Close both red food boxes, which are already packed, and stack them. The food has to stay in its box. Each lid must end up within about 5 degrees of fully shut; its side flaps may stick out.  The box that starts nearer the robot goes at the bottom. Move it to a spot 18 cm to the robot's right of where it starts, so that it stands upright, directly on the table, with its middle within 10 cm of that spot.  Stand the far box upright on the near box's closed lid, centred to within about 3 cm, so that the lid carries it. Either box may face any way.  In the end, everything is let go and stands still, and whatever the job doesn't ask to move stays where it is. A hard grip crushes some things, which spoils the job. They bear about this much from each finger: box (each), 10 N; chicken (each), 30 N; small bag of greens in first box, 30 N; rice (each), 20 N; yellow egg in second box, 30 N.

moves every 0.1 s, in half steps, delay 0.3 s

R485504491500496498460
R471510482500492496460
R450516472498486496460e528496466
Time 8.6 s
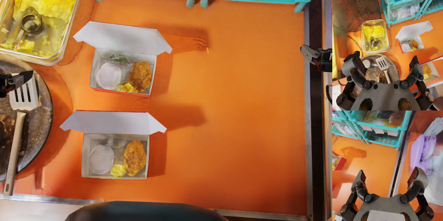C576 R591687340485558580598498520121e594698226 L418681326527561575594499467121e389692214

R437522465496482496460e537492461
R449522466495484490460
R447522466497484492460
R439522462498482494469e528490468
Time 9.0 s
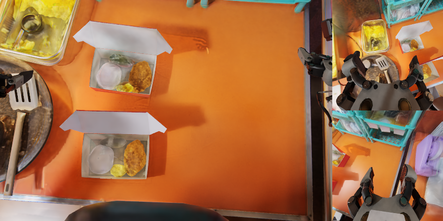C576 R582689335479559578596496529063e596698222 L418681326527561575594499467121e389692214

R435524461498482494483e536484467
R441524460495482490494
R437524461495482492500
R437522461497482492500
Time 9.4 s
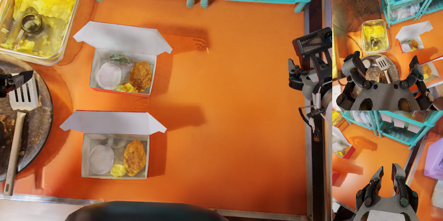C576 R571693328473561574592492539018e600697216 L418681326527561575594499467121e389692214

R437522461497482492500e527482484
R437522463498482494500e531474488
R441524460495482492500
R437524461495482492500
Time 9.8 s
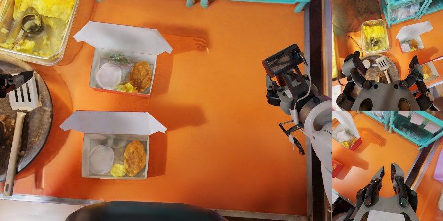C576 R558697321467564570586489551017e603696213 L418681326527561575594499467121e389692214

R435522461497482492500
R435518463498482494500e512486505
R435518461498482494500e515484509
R441518462497482492500
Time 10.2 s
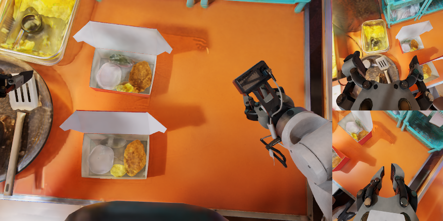C576 R545701314463568564578486561017e606694212 L418681326527561575594499467121e389692214

R437518463499482492500
R435518465500482494500
R433518461498480496500e498494522
R435516463498480494500e500492526
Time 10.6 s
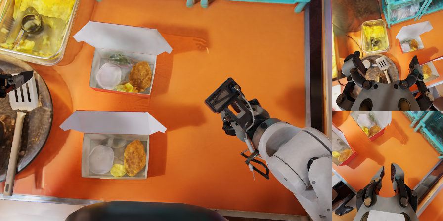C576 R533705306459571558569483570017e606693214 L418681326527561575594499467121e389692214

R437518463497482492500
R435516465500482494500
R431516463498482496500e484502531
R433516463498482494500e485498535
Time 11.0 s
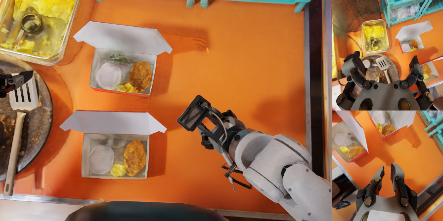C576 R520710298455574550559482579017e604693218 L418681326527561575594499467121e389692214

R437516465500482494500
R435516465500482494500
R435518463498482494500
R433516463498480494500e473496544
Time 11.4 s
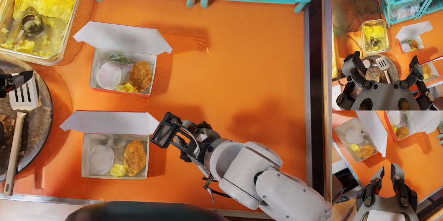C576 R507713291452576544548481586017e600694224 L418681326527561575594499467121e389692214

R435518463498480494500e478488548
R437518465498482494500
R435518465498482494500
R433518465498482494500
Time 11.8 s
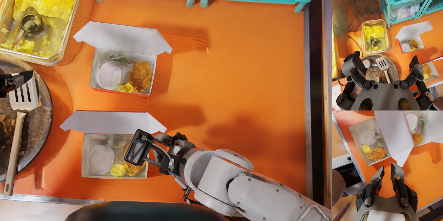C576 R494718283451579536536481591017e593696230 L418681326527561575594499467121e389692214

R435522463498478494500e463486547
R439522466498478494500e470478550
R452522476499482492500
R462516479500486494500
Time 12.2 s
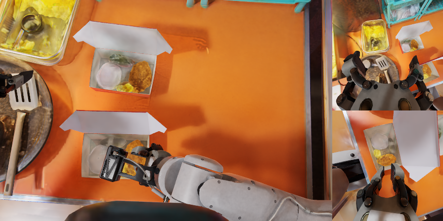C576 R481722275449582527522483596017e586696237 L418681326527561575594499467121e389692214

R468514480500486496500e480482530
R475514486500488496500e486474533
R481514491500490496500
R483510493500492496500
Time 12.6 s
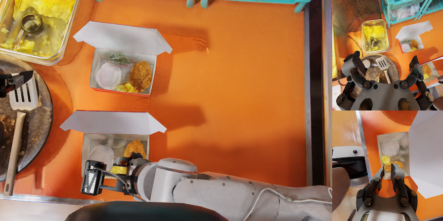C576 R473726270450584520511483598017e580693244 L418681326527561575594499467121e389692214

R485508491498492498500
R485508491498494498500e494476525
R487508493500494498500e494470529
R490506497502494496500
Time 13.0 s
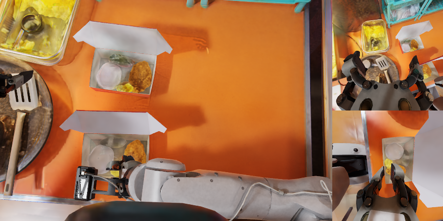C576 R470728269451585517504483598017e578690248 L418681326527561575594499467121e389692214

R490506495500494498500
R494504494
Re499488510
Re499488510
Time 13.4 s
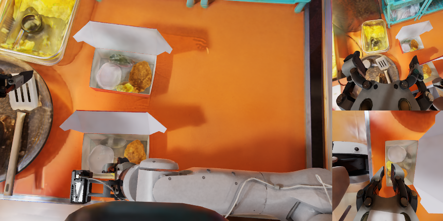C576 R467730267452586515501483599017e577687251 L418681326527561575594499467121e389692214

hold
hold
hold
R502518504
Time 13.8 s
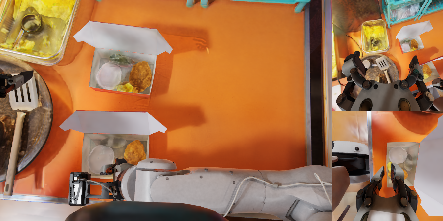C576 R467730267451586514500483599017e577686252 L418681326527561575594499467121e389692214

R502532504
R504538504
R502534502
R502528502e500496502
R502520502e500494506
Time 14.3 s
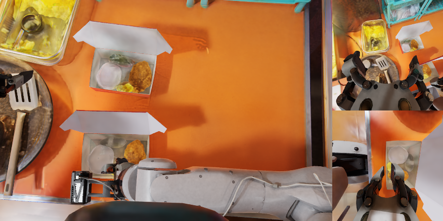C576 R467734267451586514500484599017e577687252 L418681326527561575594499467121e389692214

R502514504
R502514502
R502516502
R502516502
